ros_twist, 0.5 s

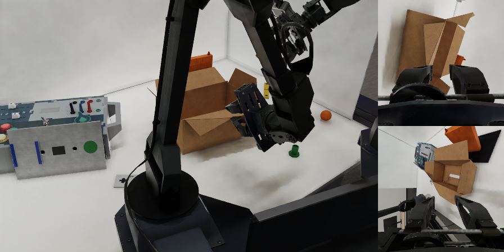R 286 -95 243, 13 74 -66, 25 -67 -70, 52. L 182 57 168, 92 10 -37, 33 30 89, 27. Camera -395 415 586, 76 -33 -56, -39 -92 0

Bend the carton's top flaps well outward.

right_twist: {linear: {x: 0.061, y: -0.022, z: -0.061}, angular: {x: -0.09, y: 0.07, z: -0.39}}
right_gripper: {position: 0.053}
left_twist: {linear: {x: 0.008, y: 0.067, z: 0.026}, angular: {x: -0.44, y: 0.30, z: 0.19}}
left_gripper: {position: 0.026}
